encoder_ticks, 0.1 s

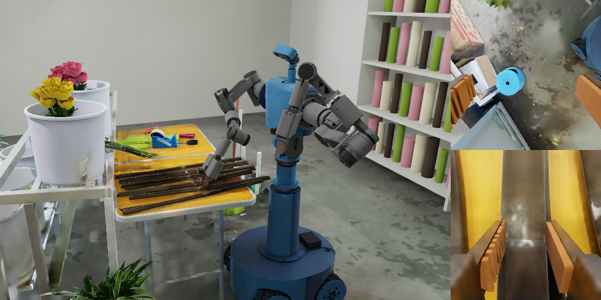R joints -29 115 -49 -148 -75 -93, 455 8 21, 52 3 -86, -6 -100 -7, 26. L joints -51 12 -111 -110 118 4, 307 488 343, 29 -1 -96, -64 -74 -19, 68. Camera 949 1675 838, -32 -88 -34, -94 35 0
1723,3353,1489,358,1200,987,26,1468,2179,785,793,3389,2096,68

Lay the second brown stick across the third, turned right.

1745,3349,1471,379,1185,989,19,1468,2179,785,793,3389,2096,68
